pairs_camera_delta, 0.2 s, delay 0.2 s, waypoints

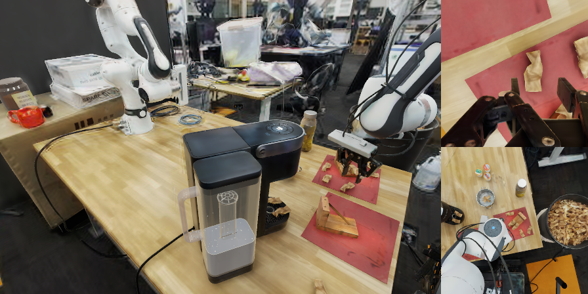R 461 103 769, 3 87 49, -46 -43 78, 48. Camera 542, -2 -87 -50

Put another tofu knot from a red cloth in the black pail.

position x=+0 y=+2 z=+1 rotation rx=+0.1 ry=-0.4 rz=-0.1 grip=+1
